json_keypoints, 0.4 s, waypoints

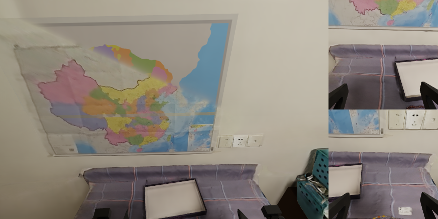R 448 -247 272, 94 1 -33, 1 -100 0, 89. L 453 246 277, 95 0 -32, 0 -100 1, 89. Base. Head 0 31. Camera 148 63 892, 86 -1 -52, -2 -100 -2
{"right": {"points": [334.7, -248.1, 311.9, 447.4, -192.1, 272.5, 448.6, -301.0, 272.1]}, "left": {"points": [338.9, 246.0, 315.3, 452.7, 191.4, 277.4, 452.4, 300.6, 276.6]}, "base": [0.0, 0.0, 0.000], "head": [0.000, 0.543]}

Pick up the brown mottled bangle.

{"right": {"points": [334.9, -247.9, 312.2, 447.5, -192.1, 272.6, 448.6, -301.0, 272.2]}, "left": {"points": [338.9, 246.0, 315.4, 452.8, 191.4, 277.4, 452.4, 300.6, 276.5]}, "base": [19.3, 2.7, 0.000]}
